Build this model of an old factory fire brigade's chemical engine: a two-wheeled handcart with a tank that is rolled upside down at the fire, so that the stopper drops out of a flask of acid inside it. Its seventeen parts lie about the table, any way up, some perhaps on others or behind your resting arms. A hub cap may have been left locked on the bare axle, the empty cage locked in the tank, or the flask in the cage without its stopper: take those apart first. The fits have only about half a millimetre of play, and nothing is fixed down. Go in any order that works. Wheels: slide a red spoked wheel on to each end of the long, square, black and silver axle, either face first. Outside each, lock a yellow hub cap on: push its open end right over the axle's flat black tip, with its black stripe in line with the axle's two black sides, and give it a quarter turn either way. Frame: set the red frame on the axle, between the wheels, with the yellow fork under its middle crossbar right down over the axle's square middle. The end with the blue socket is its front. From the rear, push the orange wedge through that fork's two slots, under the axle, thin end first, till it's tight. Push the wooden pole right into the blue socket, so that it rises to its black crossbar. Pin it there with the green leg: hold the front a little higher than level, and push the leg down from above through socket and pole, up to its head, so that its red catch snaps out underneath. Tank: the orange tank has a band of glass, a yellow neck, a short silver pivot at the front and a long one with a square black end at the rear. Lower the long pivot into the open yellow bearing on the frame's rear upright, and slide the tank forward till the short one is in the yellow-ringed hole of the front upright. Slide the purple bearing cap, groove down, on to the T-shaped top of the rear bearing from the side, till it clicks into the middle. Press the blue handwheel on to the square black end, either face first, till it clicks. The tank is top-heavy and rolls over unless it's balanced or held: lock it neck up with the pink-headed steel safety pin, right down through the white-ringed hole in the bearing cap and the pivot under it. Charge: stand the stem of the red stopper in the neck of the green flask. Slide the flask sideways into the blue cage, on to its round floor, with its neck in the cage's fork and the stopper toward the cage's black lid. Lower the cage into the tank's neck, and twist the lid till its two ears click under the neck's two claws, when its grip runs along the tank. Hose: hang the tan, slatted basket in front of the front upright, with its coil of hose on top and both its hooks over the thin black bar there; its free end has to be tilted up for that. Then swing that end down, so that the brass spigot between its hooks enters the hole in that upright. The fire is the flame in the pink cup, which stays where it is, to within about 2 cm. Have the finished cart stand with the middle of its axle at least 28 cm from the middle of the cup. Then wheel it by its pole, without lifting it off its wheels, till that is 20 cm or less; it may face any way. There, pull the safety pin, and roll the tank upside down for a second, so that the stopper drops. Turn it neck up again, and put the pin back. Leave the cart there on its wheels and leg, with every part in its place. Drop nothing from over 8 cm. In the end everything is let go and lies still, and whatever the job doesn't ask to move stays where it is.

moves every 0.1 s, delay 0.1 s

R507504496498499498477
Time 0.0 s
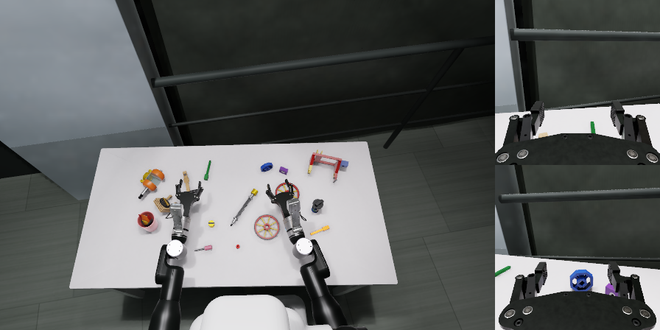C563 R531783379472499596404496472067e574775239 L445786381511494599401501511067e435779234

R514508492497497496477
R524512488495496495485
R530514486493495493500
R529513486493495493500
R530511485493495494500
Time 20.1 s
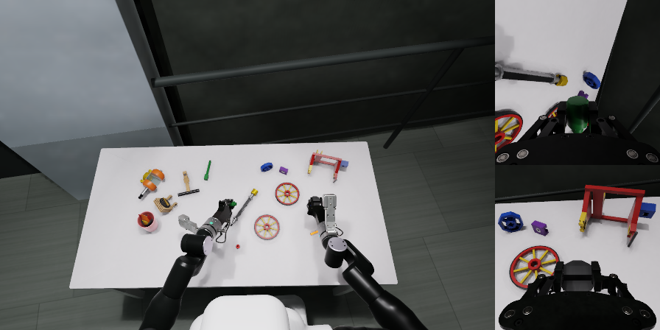C563 R568790363495549587400497496030e618746242 L485787358534559573514574434020e427777245

R506505499500499497490e500501497
R503507500
R502508500500500499490
R502507500
R500504500
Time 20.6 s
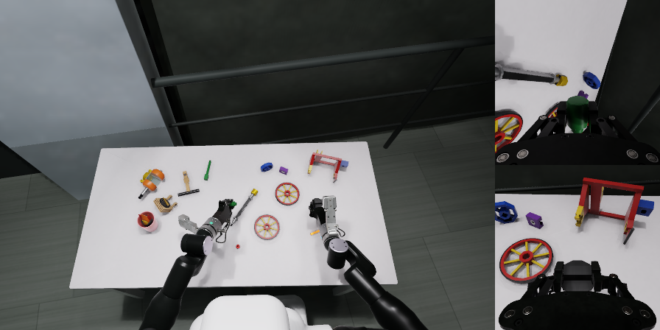C563 R570793363496549587400500495030e618746241 L485787358534559573514574434020e427777245

hold
hold
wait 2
R500502501
R500505501499500500490
R500507502
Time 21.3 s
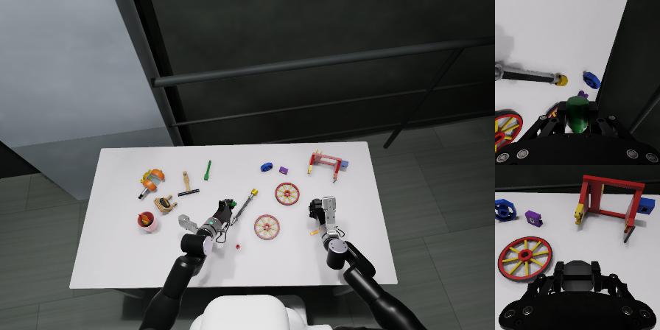C563 R570795363496549587400501495030e618746241 L485787358534559573514574434020e427777245

R500506502
R500507501
R500507501
R500504500
hold
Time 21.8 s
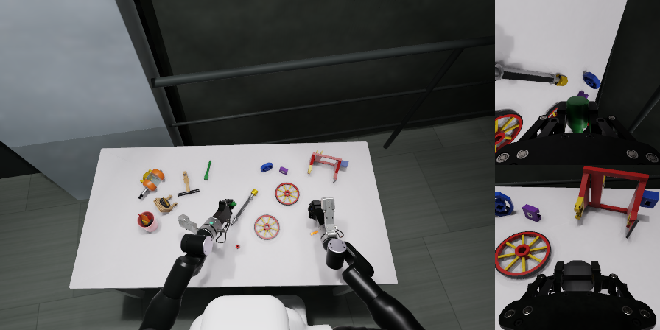C563 R570798363496550587400500495030e617747242 L485787358534559573514574434020e427777245

hold
hold
R500499501499500501514
R500499501499500501512
R500499501500500500509
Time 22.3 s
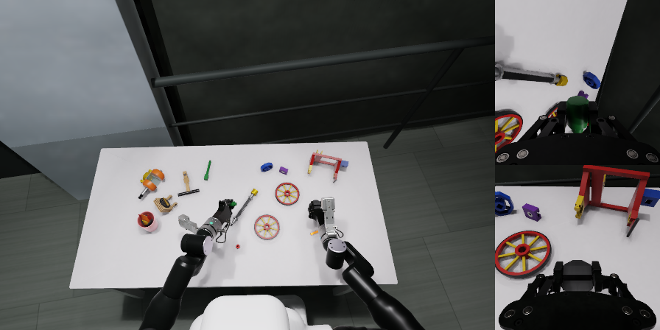C563 R570798364496550586400500495039e617747241 L485787358534559573514574434020e427777245

hold
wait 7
R500497495
R501493490
R497491482500498500500
R493491477499496499500
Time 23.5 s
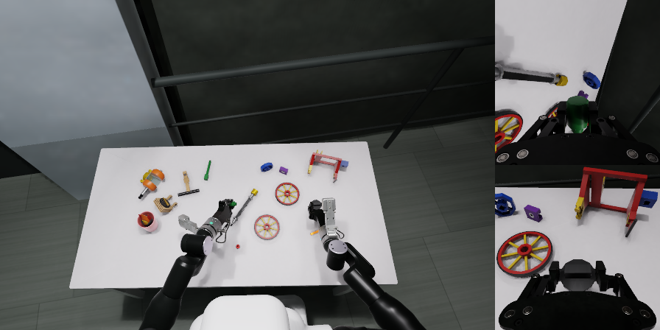C563 R570795360495550587400500494040e618745240 L485787358534559573514574434020e427777245

R482498476497491499488
R472503479497487499488
R480504487498490499492
R479505488497490499500
R472506486497486498500
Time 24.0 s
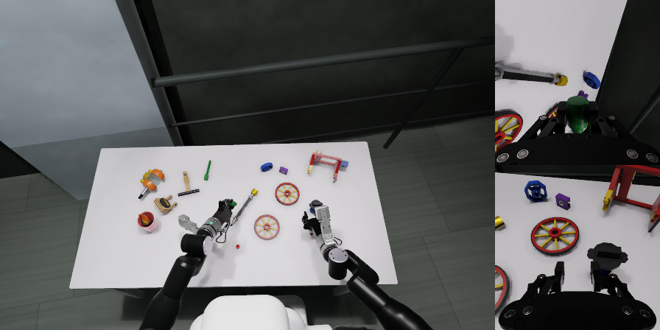C563 R560796351481554582403500477029e622739239 L485787358534559573514574434020e427777245

R475504489499488499500
R476504490499488499500
R470505487498486499500
R476504490499489499500
R475503490500488500500
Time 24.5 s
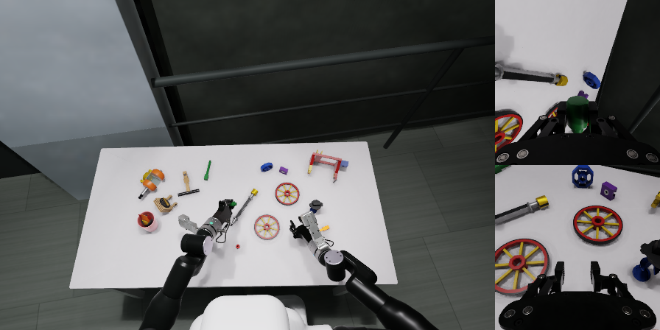C563 R546799345464557574410501456029e623738241 L485787358534559573514574434020e427777245

R470505487500485500500
R477505490499489500500
R477505490499489500500
R471505488500485500500
R476505490501488501500
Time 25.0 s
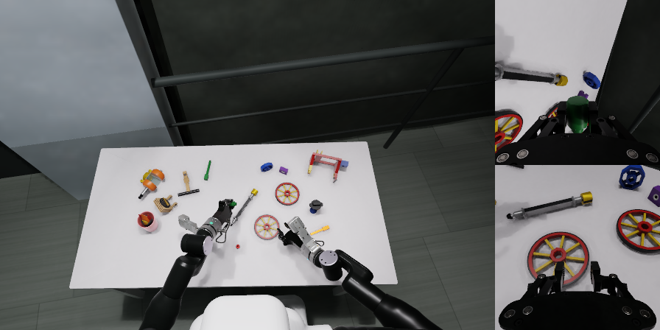C563 R533801338449558563422500437029e622739243 L485787358534559573514574434020e427777245

R476505491501489501500
R471506488501486501500
R476504491501489501500
R476504491501489501500
R470505487501486502500
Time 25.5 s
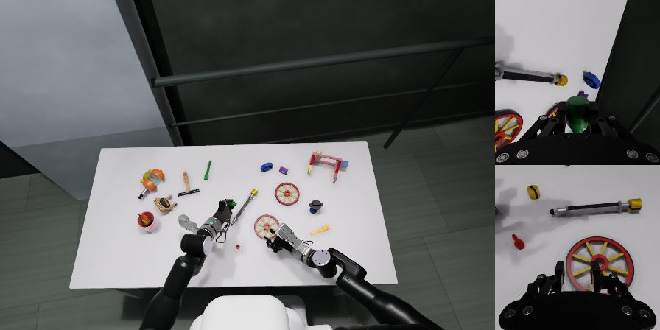C563 R519804331434556550440500420029e620743248 L485787358534559573514574434020e427777245

R475504491501489502500
R475504491502489502500
R472505489503487502500
R475505490502488502500
R480505494501491502500
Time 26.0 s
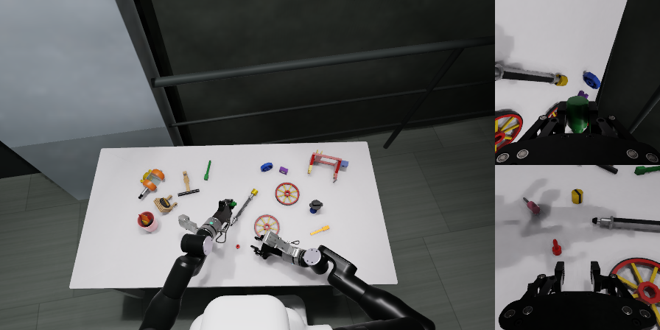C563 R506807325422552535459500409029e616748252 L485787358534559573514574434020e427777245

R483506496501494502500
R485506497501495501500
R488506497501495501500
R490504498501496501500
R494503499
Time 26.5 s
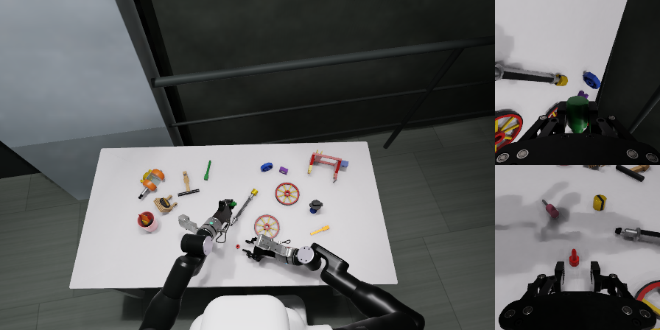C563 R499810323418550528468500405029e612751255 L485787358534559573514574434020e427777245

R495503500
R496505500501499500500
R495506500
R495506500
R496505500500499501500
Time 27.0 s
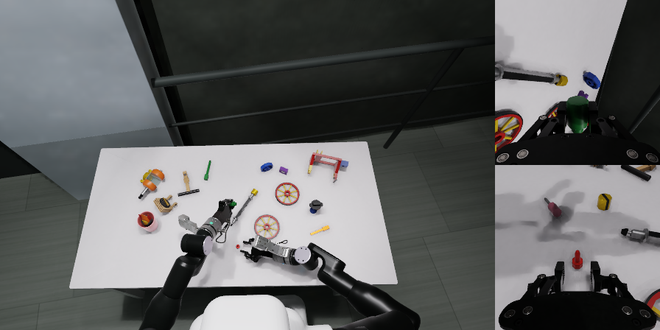C563 R497812323418550527469501405029e610753256 L485787358534559573514574434020e427777245

R498503500
hold
hold
hold
R496502502500501499500
R493504504500503499500
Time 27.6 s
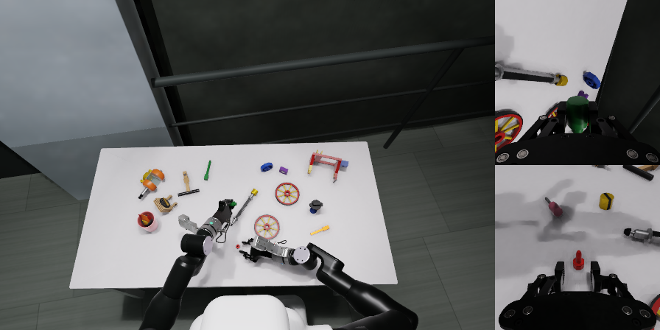C563 R496813323418550527469501405029e609754257 L485787358534559573514574434020e427777245

R491504504
R492505502
R493505502
R494504503
R495503503
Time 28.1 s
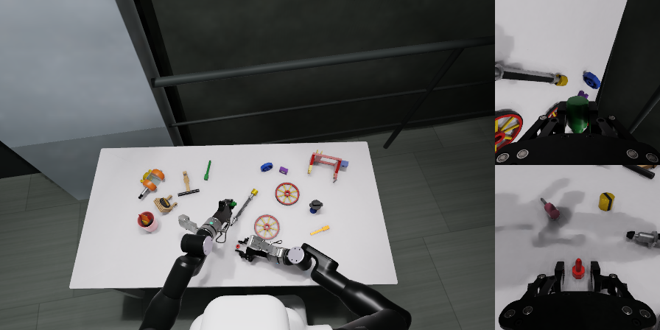C563 R492815324418550529467501406029e606757258 L485787358534559573514574434020e427777245

R495504503
R495504503
R497502502500500500471
R500500501500500500471
R501500501500500500484
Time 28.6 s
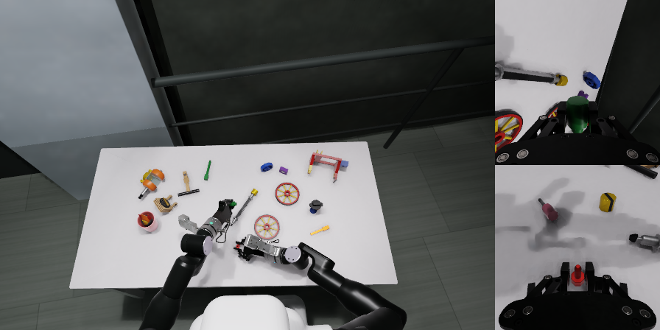C563 R490816325418550529467501406013e604758259 L485787358534559573514574434020e427777245

R500500500500500500488
R500500500500500500488
R500500500500500500488
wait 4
R500494500
R499488499
R502478501500500499490
R504473502500499498490
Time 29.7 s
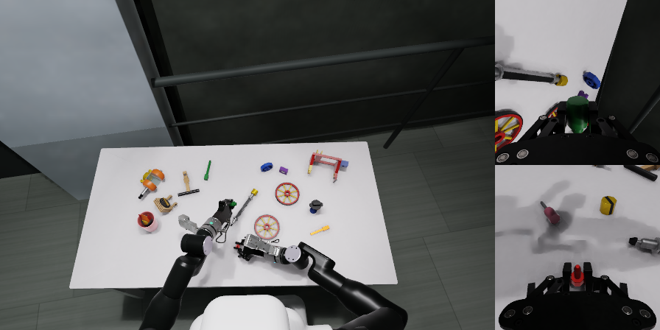C563 R491812325419551528467500405013e605756260 L485787358534559573514574434020e427777245

R514478507499498492490
R522488509498497487490
R529492514498497484490
R531495515498496482490
R531496515498496482490
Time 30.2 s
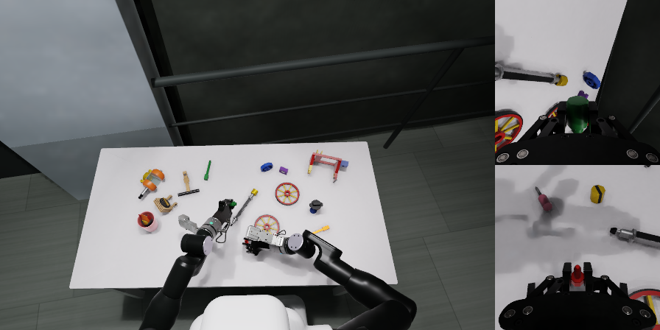C563 R502808329432570521473502404013e609749267 L485787358534559573514574434020e427777245

R531496516498496482490
R532497516498496481490
R533498517498496481490
R532497517497496482490
R533497517497497481490
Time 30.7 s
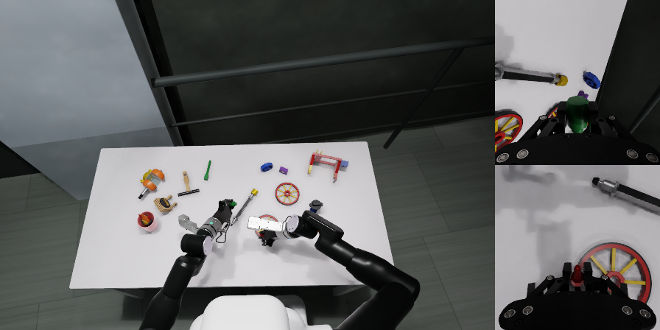C563 R518808334458590511482504402013e609739280 L485787358534559573514574434020e427777245

R532497517498497481490
R530497516498496482490
R531497516497496482490
R531497516497496481490
R530497516498496481490
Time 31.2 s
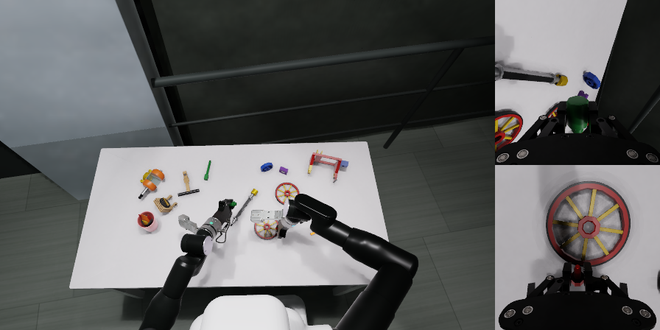C563 R535809341490599504489503401013e605727292 L485787358534559573514574434020e427777245

R526497515498496484490
R519497512499497489490
R515501509499498491490
R512504506499499492490e488483513
R510505505499499494490e489483512
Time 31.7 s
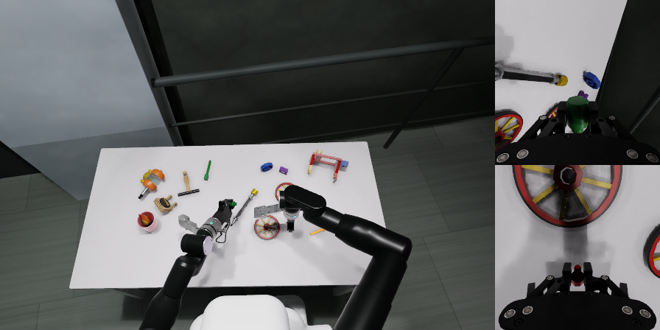C563 R545810345511599500494501400013e599719300 L485787358534559573514574434020e427777245

R510502507500498494490
R507501504500499496490
R502504502
R501506501
R501508500499499499490e494495505
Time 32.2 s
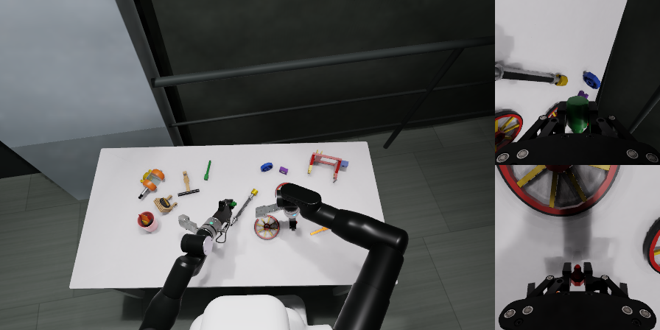C563 R548811347516599501495502400013e596715303 L485787358534559573514574434020e427777245

R501509499e493493505
R502504502
hold
hold
hold
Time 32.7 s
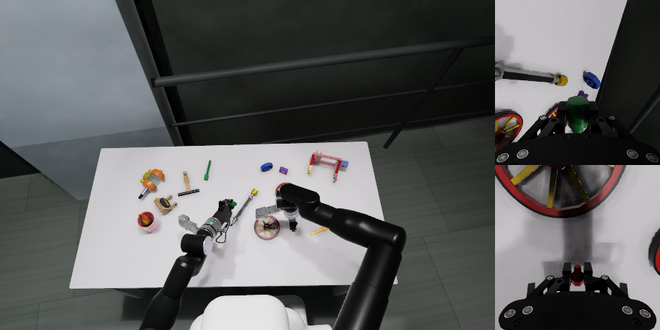C563 R548813347517599500496501400013e594714304 L485787358534559573514574434020e427777245

hold
R499503500
R500506500500501499490
R500508499
R500509499
R500509499
R500509498
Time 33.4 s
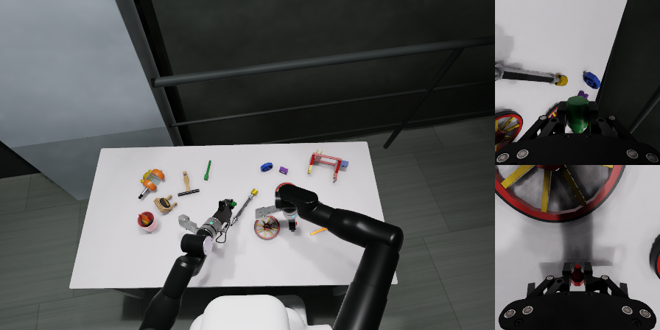C563 R548816348518598500495501400013e593715305 L485787358534559573514574434020e427777245

R500506498e497498502
R500503498e498496502
hold
hold
hold
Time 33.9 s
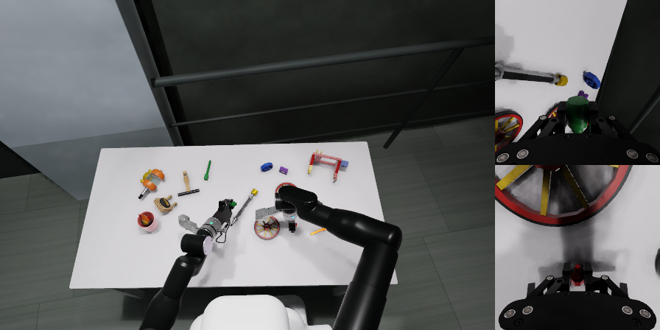C563 R548818347518598500495501400013e592715305 L485787358534559573514574434020e427777245

hold
R500500500500500500514
R500500500500500500512
R500500500500500500509
hold
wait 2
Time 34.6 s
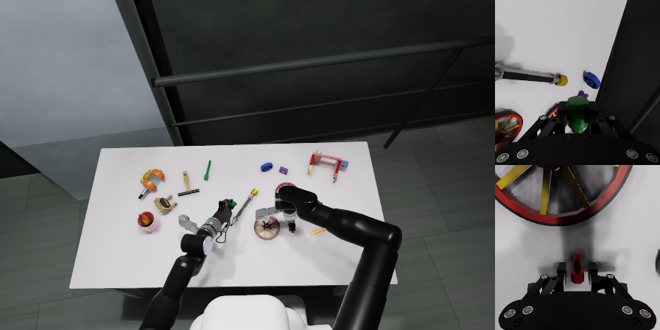C563 R548818347518598500495501400024e592715305 L485787358534559573514574434020e428777245

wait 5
R499494500 L498499499499497498490
R498489501 L496499498497495497490
R499480501500500501500 L492498496495490494490
R501475501500500503500 L488497495494487492490
R502482501 L493498496497492494490
R507487501501500507500 L493498497497491494490
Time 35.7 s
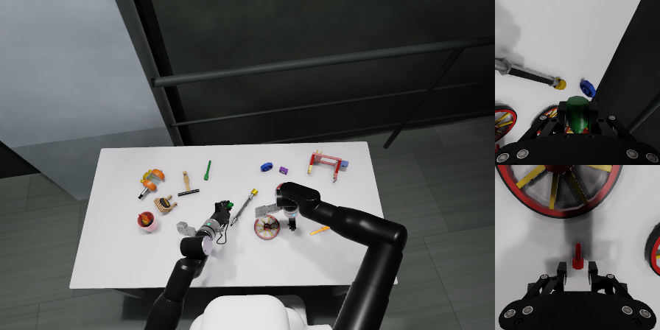C563 R548810348515599500496501400024e596711303 L482787356529561574530567433020e431778243

R510489498500500511500 L491498496495489493490
R512490500501501509500e523492483 L493497496496491494490
R508497498501501508500e518496486 L492497496496491494490
R507501499501500508500 L492498495495490494490e502500499
R507503498500501507500 L492498496496491494490e500500500
